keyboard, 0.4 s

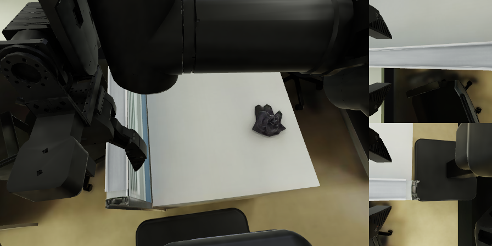R -130 399 78, 4 97 -26, -99 1 -13, 74. L -186 394 390, -3 95 31, -99 0 -10, 75. Camera 791, 0 92 39, 100 0 0

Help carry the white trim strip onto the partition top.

R> d15 r15 w9 L> a15 r19 s16
